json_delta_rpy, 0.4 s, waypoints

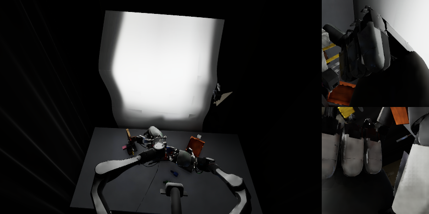R 478 -44 105, 11 62 -78, 4 -79 -62, 19, tips 31 97 74, 33 51 79, 25 75 10, 40 75 -2, 55 74 -17. L 530 122 189, -2 0 -100, 100 -1 -2, 20, tips 35 -96 68, 35 -49 70, 16 -73 11, 30 -72 -4, 44 -72 -18. Camera -44 45 1166, 68 1 -73, 5 -100 3

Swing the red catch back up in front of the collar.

{"right": {"position": {"x": 2.2, "y": -1.0, "z": 0.6}, "rotation": {"roll": 0.0, "pitch": -0.2, "yaw": -0.2}, "grip": 0.38, "thumb": {"thumb_x": -0.6, "thumb_y": 5.4, "thumb_z": 1.1}, "index": {"index_x": 0.0, "index_y": -2.9, "index_z": 1.0}, "little": {"little_x": 0.0, "little_y": 0.0, "little_z": 0.1}}, "left": {"position": {"x": -0.1, "y": -0.1, "z": 0.2}, "rotation": {"roll": -0.3, "pitch": -0.3, "yaw": -0.1}, "grip": 0.42, "thumb": {"thumb_x": -0.7, "thumb_y": -6.5, "thumb_z": 1.7}, "index": {"index_x": 0.0, "index_y": 5.1, "index_z": 1.9}}}
